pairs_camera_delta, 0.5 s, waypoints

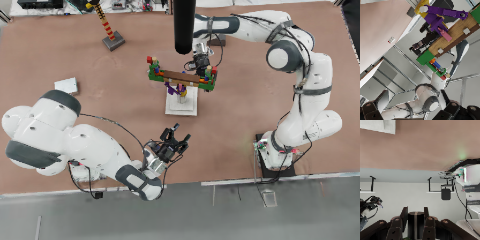R 146 -160 1032, 23 97 1, 97 -23 9, 28. L 20 43 930, 62 -77 11, -60 -57 -55, 84. Camera 1164, 0 -29 -96

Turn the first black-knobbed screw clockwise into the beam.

R: position x=+3 y=-5 z=+11 rotation rx=-1.4 ry=-1.3 rz=-1.5 grip=-28 | L: rotation rx=+0.1 ry=+0.0 rz=+0.1
